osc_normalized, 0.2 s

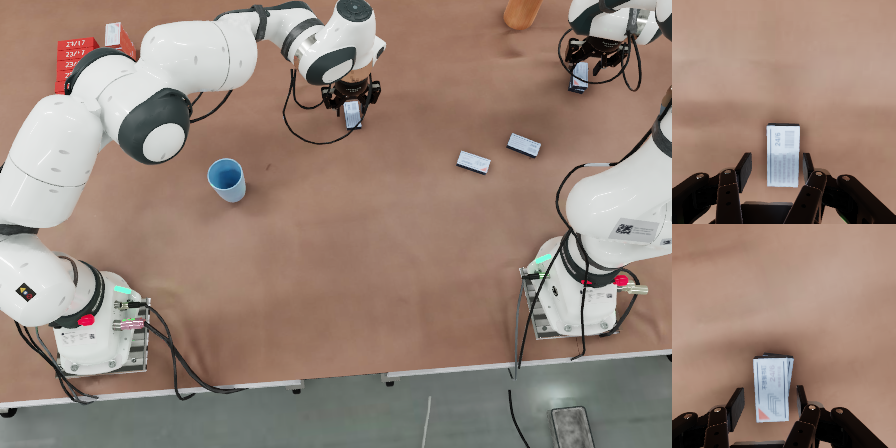R 502 -675 45, 0 0 -100, -23 -97 1, 58. L 439 -74 33, 0 1 -100, 5 -100 -1, 58. Camera -277 4 1184, 34 -2 -94, -8 -100 -1

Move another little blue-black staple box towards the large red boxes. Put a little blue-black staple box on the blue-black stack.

[0.001, 0.001, -0.052, 0.000, 0.000, 0.000, -0.29, -0.013, -0.008, -0.053, 0.000, 0.000, 0.000, -0.29]
